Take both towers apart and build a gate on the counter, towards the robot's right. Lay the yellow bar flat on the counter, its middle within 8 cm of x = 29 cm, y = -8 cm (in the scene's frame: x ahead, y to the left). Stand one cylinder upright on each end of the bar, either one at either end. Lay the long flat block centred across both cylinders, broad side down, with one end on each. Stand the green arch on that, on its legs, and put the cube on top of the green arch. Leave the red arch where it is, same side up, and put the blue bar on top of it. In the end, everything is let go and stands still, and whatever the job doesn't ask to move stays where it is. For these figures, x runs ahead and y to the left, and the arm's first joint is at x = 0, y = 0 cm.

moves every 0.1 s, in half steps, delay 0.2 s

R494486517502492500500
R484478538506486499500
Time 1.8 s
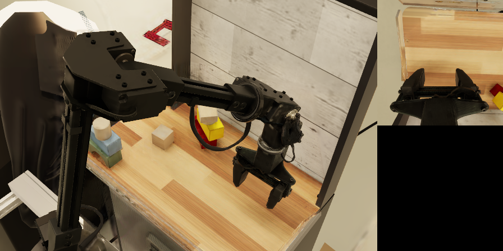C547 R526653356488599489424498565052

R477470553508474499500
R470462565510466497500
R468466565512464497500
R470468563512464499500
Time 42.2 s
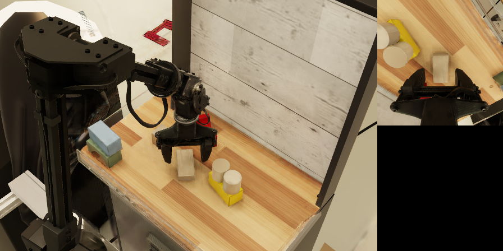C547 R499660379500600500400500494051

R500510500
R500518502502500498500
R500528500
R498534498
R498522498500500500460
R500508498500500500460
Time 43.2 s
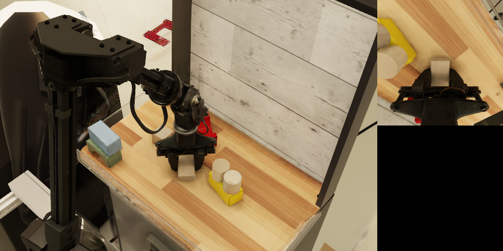C547 R499666379501600500400501495029

R508434501500492500490
R516414498504484498490
R526416495508476497490
R531430491506472497490
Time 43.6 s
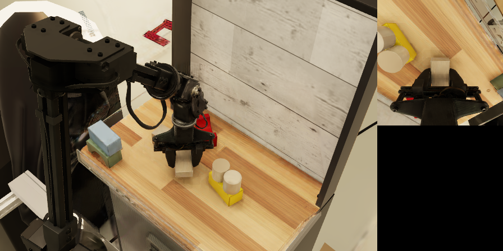C547 R498657378498600497401498488029

R539446484504472498490
R542454480504472498490
R547464471504472498490
R551474469504472496490
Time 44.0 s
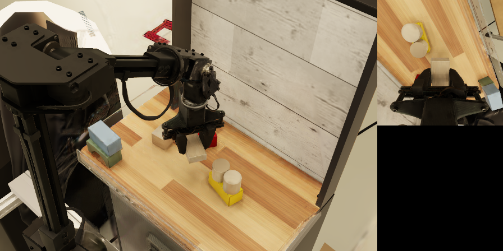C547 R504647374499600498406498465029

R536484478502488498490
R531494485502492498490
R533502485502486498490
R531504487502490498490
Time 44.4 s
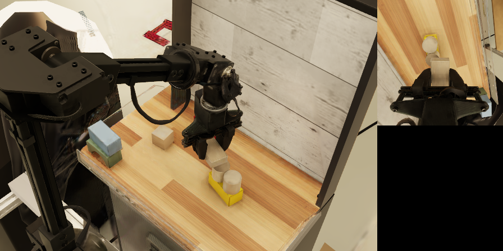C547 R510645370499600499413499451029

R523508488502492498490
R515510488500494500490
R513510489500496500490
R511512489500496500490
